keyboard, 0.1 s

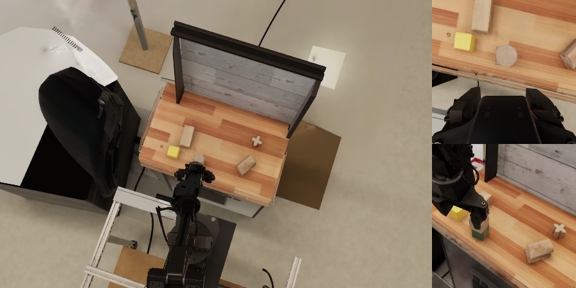R -42 1192 220, 1 97 25, 100 2 -9, 55. Camera 1305, 1 97 25, 100 -1 0

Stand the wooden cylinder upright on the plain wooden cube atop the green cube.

> r1 s1
